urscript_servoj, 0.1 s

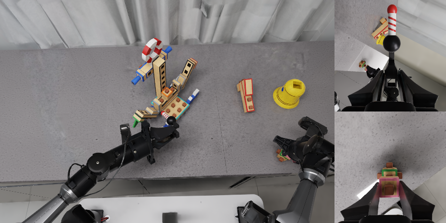R joints -35 69 -55 3 66 0, 201 -426 69, 20 -14 -97, -60 -80 -1, 31. L joints -40 64 -48 -86 18 -26, 238 -12 211, 49 -84 -22, 47 4 88, 20. Camera -6 -8 888, 42 1 -91, -2 -100 -2
servoj([-0.6136, 1.1960, -0.9531, 0.0551, 1.1592, 0.0083]) # right
rq_move(176) # right
servoj([-0.7022, 1.1255, -0.8380, -1.5000, 0.3151, -0.4532]) # left
rq_move(204) # left

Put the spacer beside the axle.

servoj([-0.6136, 1.2275, -0.9711, 0.0559, 1.1436, 0.0066]) # right
rq_move(255) # right
rq_move(255) # left
